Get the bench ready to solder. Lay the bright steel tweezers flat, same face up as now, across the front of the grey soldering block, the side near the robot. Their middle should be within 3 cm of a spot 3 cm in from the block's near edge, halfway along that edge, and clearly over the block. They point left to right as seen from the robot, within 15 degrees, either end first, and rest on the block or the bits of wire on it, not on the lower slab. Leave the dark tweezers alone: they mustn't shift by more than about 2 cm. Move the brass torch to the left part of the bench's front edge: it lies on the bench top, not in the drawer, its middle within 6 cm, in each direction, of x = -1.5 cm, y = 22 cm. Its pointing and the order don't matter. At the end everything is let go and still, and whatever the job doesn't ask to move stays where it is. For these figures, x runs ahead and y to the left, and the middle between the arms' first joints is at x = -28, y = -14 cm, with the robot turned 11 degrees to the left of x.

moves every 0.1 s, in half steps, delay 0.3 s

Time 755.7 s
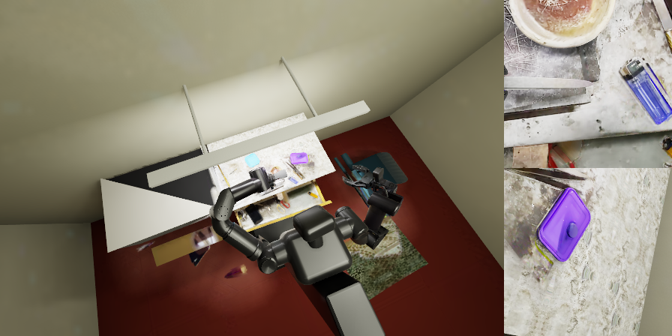C573 R648754326446559560574499568103e668763227 L536786311533594511531500405011e461686257

L500530500
L501530498
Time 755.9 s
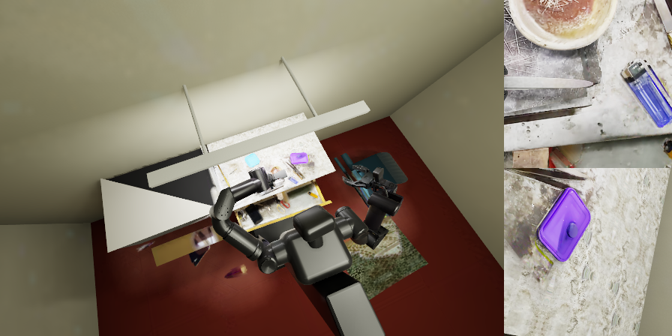C573 R648754326446559560574499568103e668763227 L536788312533594511531500405011e461687258

L501532498
L501532498
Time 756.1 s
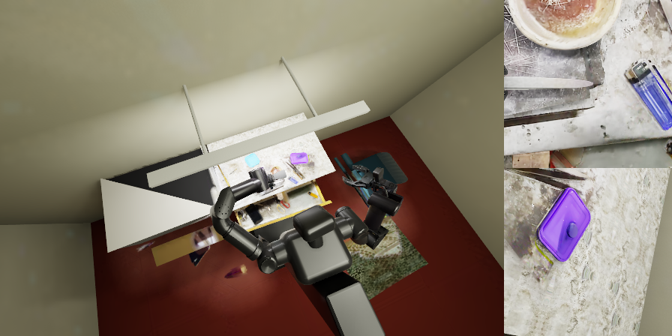C573 R648754326446559560574499568103e668763227 L536790312533594511531500405011e461688258

L501524498
L501516498
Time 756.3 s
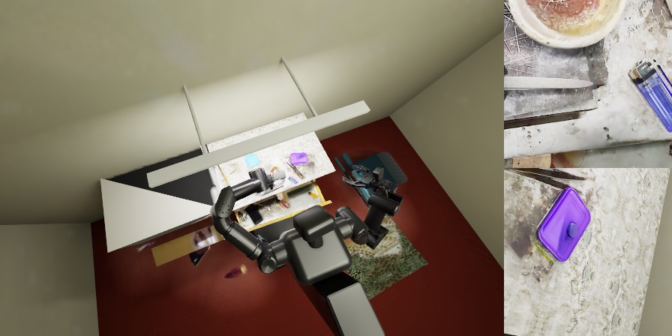C573 R648754326446559560574499568103e668763227 L536794312533594511531500405011e461690259

L501508498500500500517
L501504498500500500517
